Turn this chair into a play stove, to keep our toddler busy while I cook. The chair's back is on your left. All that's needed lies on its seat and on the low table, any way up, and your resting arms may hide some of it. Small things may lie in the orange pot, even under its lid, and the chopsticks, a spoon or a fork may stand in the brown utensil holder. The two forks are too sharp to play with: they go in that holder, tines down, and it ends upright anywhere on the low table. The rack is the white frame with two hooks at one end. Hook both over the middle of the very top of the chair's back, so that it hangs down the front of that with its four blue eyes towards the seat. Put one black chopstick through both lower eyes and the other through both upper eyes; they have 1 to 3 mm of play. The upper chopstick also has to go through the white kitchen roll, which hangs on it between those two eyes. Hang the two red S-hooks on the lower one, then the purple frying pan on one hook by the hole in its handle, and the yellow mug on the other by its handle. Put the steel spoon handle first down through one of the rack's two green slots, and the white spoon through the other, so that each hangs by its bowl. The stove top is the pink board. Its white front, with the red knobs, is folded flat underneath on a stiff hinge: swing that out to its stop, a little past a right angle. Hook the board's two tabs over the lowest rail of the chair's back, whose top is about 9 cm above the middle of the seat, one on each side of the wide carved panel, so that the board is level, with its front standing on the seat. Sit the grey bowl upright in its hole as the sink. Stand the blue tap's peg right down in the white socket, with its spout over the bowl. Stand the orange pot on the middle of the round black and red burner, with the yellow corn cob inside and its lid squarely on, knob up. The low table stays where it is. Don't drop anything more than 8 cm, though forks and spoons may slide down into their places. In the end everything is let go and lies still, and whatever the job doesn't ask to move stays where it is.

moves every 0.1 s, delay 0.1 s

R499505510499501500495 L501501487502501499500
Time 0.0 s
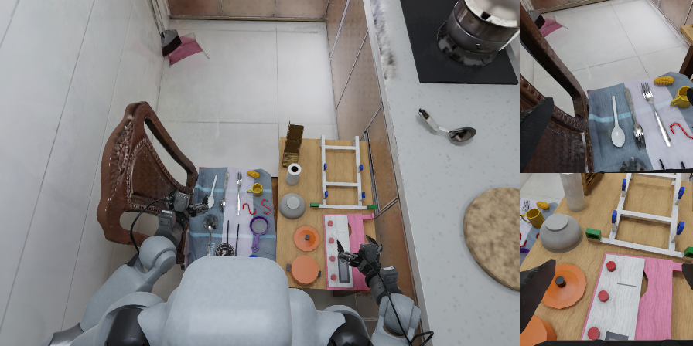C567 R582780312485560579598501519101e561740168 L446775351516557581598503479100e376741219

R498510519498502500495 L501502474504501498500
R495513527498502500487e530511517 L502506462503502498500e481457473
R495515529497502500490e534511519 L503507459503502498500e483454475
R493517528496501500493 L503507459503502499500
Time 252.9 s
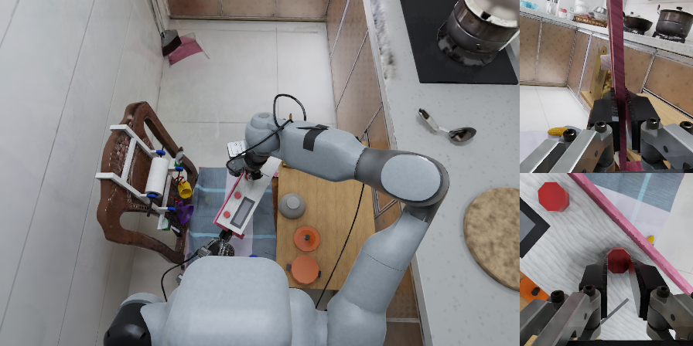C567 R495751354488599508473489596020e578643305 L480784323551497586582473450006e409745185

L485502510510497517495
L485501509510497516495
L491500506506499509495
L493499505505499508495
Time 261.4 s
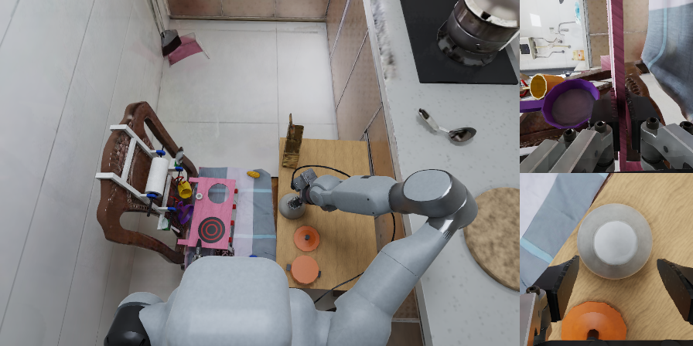C567 R542807353485597522584501554068e599662301 L443827320498501600500600499006e413756196

L487499503501497500495
L490504502
L494509501
L497508501
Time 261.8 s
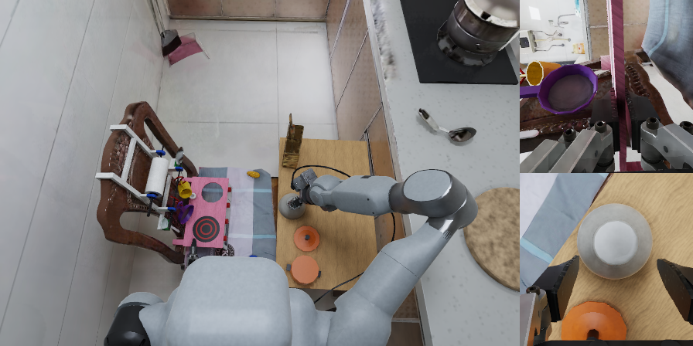C567 R542807353485597522584501554068e599662301 L439828320495500600500600500006e412757197

L498507501e495503507
L498507501e495503508
L500507501
L500507501
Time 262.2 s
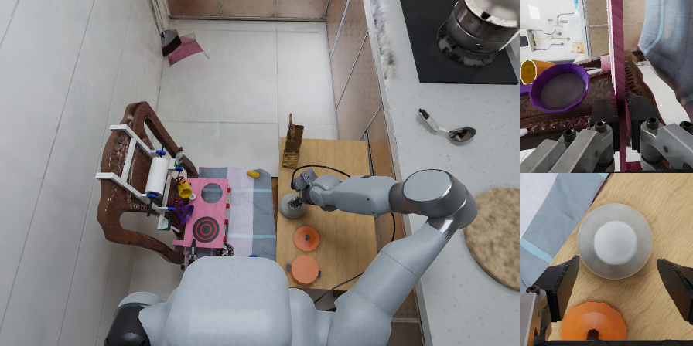C567 R542807353485597522584501554068e599662301 L439830321495500600500600500006e412758199

L500508501
L500507501
L500505500
L500502500
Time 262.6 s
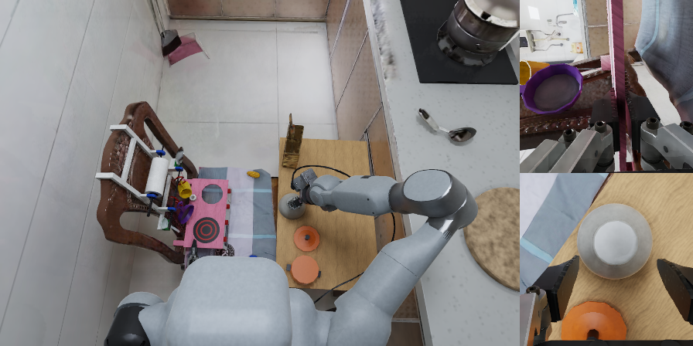C567 R542807353485597522584501554068e599662301 L439832321495500600499600500006e412759200

hold
hold
L500501501500500500520
L500501501500500500520
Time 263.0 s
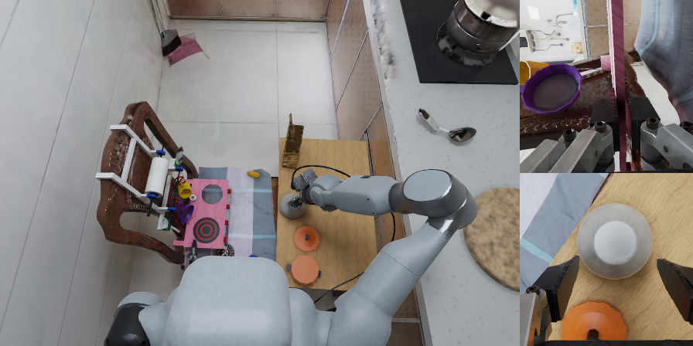C567 R542807353485597522584501554068e599662301 L439832321495500600499600500007e413759200

L500501500499500500516
L499503499499500500505
L499503499
L498504499
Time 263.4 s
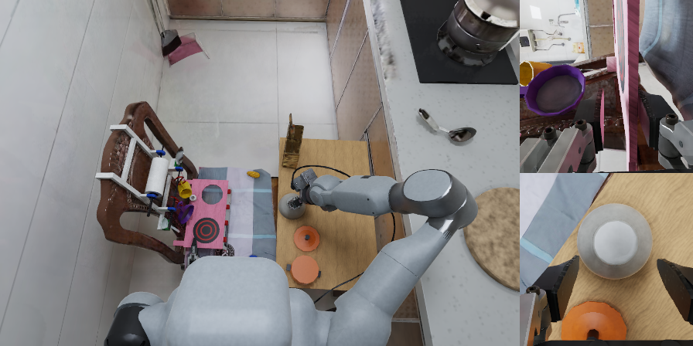C567 R542807353485597522584501554068e599662301 L439831321495499600500600501024e413759201

L498504499
L498504499
L498504499
L499504499
L499503499
hold
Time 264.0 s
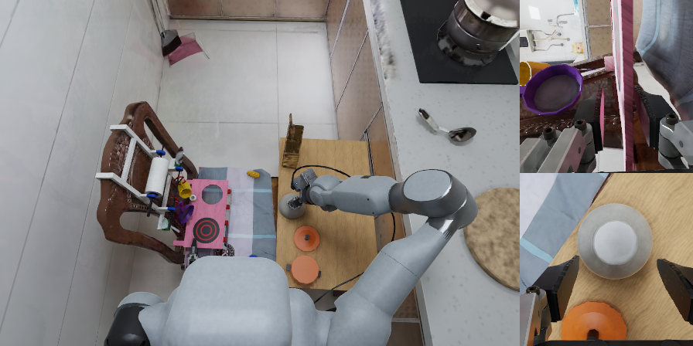C567 R542807353485597522584501554068e599662301 L439832321495500600500600500024e413759201

hold
hold
R499504502498497498500 L500500491
R498508504495493497500 L500500482
R496513509493489495500 L501501473
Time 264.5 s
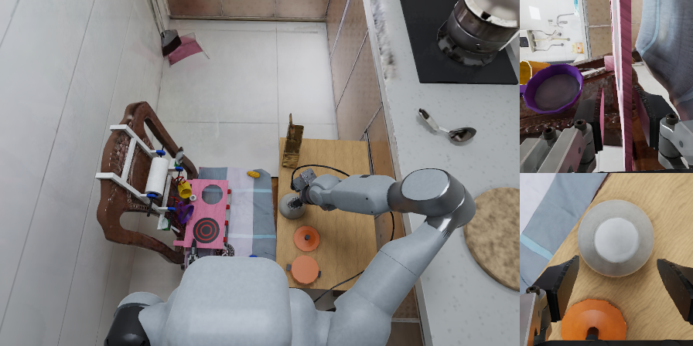C567 R542808352486597518582501557068e597663303 L439832319495500600499600500024e413759200

R497515513492488493500 L501501470
R496519512495491494500 L502502471e495492491
R497521511498495497500e472509519 L501502474e494493494
R499516504e478504513 L502501484
